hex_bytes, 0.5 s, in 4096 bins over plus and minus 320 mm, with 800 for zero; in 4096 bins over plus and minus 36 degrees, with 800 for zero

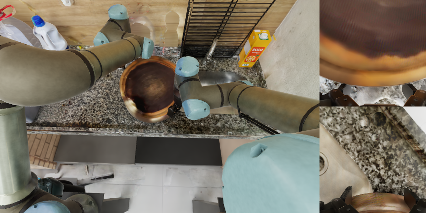R 87 724 356, 0 100 -2, -69 -1 -73, 88. L -171 720 637, 0 100 1, -69 0 -72, 87. Camera 745, -1 89 46, 100 1 0

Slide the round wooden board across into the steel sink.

80084B7E081E7CB8FA0058217EA8017EE811818000
